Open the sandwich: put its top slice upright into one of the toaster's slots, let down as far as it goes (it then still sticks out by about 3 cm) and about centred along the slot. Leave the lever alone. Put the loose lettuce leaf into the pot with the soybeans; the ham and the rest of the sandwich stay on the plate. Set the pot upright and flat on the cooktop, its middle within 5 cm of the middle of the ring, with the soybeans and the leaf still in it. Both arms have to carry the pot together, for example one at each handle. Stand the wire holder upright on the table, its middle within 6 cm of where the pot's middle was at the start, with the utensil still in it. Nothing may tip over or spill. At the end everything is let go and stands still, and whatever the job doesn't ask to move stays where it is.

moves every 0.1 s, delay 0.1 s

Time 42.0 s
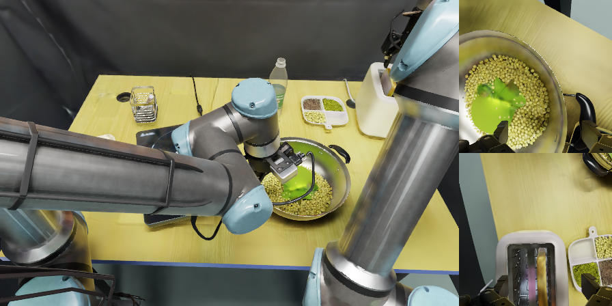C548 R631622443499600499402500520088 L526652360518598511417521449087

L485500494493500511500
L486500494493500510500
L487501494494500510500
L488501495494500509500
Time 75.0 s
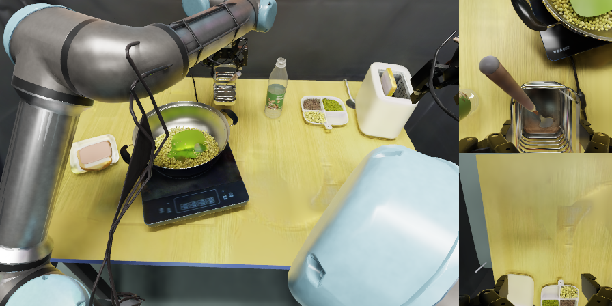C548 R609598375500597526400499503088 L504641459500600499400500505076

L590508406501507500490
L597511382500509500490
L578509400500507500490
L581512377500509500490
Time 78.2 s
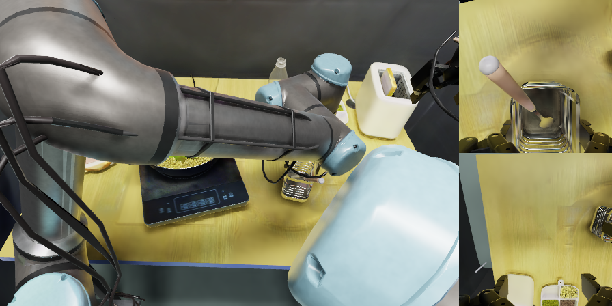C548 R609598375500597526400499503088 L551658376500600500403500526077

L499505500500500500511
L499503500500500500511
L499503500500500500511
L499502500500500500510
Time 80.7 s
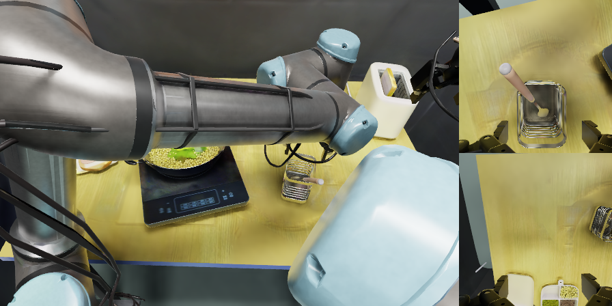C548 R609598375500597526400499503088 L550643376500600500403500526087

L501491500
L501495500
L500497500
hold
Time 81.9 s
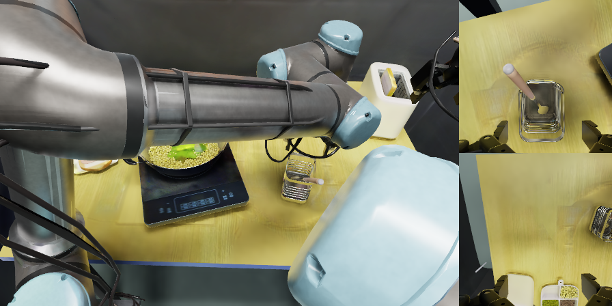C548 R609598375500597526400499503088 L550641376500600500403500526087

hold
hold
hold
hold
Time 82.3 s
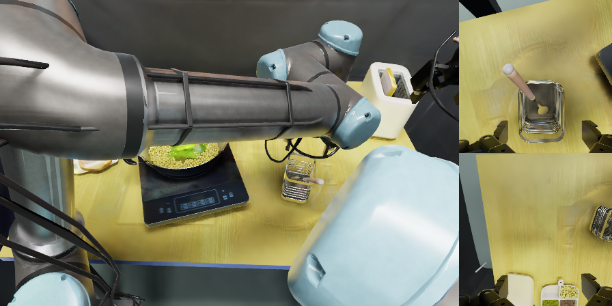C548 R609598375500597526400499503088 L550641376500600500403500526087

hold
hold
hold
hold
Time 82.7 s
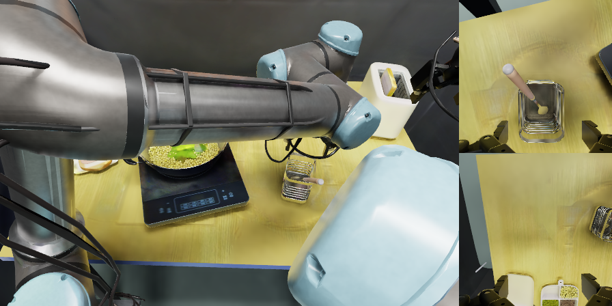C548 R609598375500597526400499503088 L550641376500600500403500526087

done
